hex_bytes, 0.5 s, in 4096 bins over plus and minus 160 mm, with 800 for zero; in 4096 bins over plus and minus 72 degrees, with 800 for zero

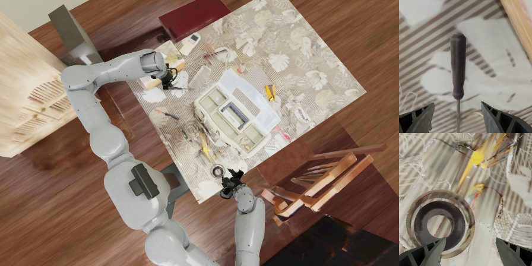R 135 1134 6, -31 77 55, 58 -31 76, 40. L -145 1128 496, 26 96 0, 1 0 100, 38. Camera 1213, 0 98 19, 100 0 0

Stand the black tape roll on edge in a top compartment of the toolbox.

79B762A0C7C58037DB7988097FBA3F7FD7F980B851
